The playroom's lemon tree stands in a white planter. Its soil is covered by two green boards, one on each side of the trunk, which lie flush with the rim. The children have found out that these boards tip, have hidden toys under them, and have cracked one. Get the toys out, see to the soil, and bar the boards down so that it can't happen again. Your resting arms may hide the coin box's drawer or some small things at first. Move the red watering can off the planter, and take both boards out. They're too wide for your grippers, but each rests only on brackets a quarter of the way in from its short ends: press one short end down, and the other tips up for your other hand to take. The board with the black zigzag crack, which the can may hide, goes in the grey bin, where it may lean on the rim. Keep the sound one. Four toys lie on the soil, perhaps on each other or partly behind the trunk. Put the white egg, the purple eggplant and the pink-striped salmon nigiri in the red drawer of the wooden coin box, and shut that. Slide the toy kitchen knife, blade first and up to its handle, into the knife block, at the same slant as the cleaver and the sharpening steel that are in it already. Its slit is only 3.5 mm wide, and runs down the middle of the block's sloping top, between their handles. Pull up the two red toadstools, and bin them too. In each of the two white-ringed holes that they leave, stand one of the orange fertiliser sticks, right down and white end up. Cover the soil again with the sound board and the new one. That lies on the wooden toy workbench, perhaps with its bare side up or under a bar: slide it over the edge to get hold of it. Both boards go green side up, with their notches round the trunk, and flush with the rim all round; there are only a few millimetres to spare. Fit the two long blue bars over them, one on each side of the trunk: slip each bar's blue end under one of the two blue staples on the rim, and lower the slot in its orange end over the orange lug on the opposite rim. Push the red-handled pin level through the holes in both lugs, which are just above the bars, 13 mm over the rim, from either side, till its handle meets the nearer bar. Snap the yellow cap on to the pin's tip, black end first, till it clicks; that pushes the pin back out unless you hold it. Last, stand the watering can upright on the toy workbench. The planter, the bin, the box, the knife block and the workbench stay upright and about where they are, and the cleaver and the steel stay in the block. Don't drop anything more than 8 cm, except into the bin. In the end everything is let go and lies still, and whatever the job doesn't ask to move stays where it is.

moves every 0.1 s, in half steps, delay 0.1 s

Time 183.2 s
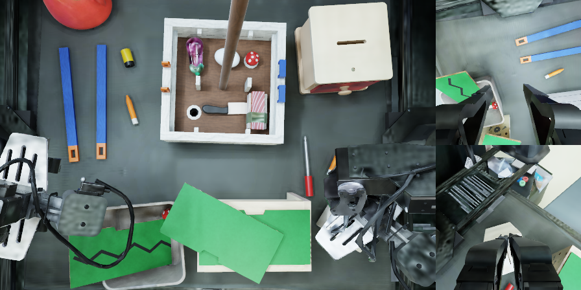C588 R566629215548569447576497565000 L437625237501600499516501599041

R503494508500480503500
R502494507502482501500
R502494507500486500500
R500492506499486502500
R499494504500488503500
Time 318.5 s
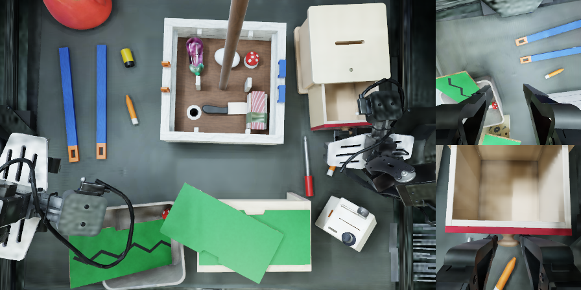C588 R566662261496590543400499494026 L437625237501600499516501599042

R506502481
R504502483
R504502483
R504502483
R504502483
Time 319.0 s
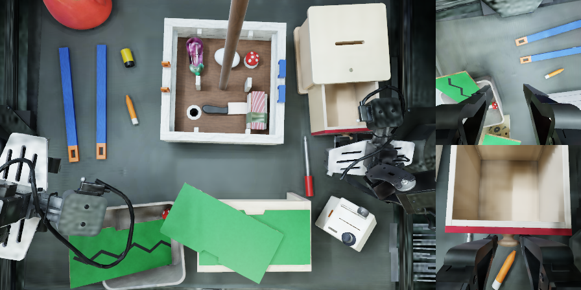C588 R566662258496590543400499494026 L437625237501600499516501599042

R505502485
R505502488
R505502491
R504502493
R505502491
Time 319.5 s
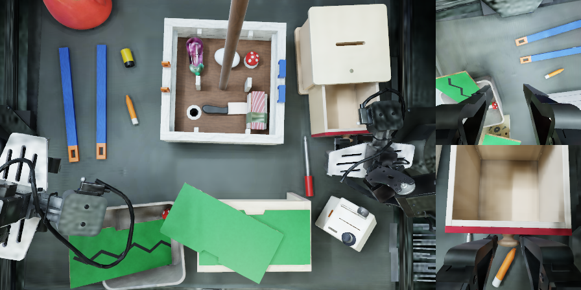C588 R566662257496590543400499494026 L437625237501600499516501599042

R504502493
R505502491
R505502491
R505502491
R505502491
R505502491
R504502493
R501502496
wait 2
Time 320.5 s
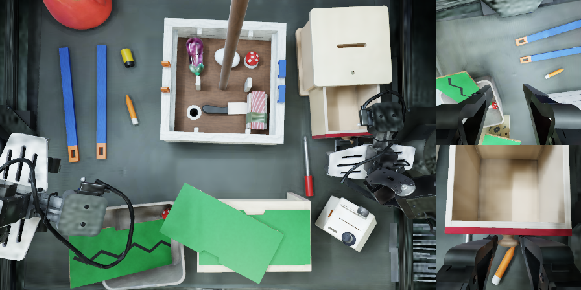C588 R566663256497590543400499495026 L437625237501600499516501599042

hold
R501500498500500500524
R501500498500500500524
R500500500501498498520
R499498504
R496496505
R496496505
